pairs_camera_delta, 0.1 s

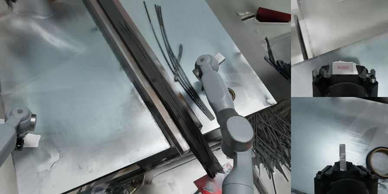R 340 -81 1349, 30 17 94, 63 70 -33, 17. L -584 205 1210, -39 40 83, -3 -90 43, 75. Camera 1197, 0 -43 -90

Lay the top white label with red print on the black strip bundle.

R: position x=+0 y=+0 z=+0 grip=-4 | L: position x=-1 y=-1 z=-1 rotation rx=+0.4 ry=+0.0 rz=+0.0 grip=-6
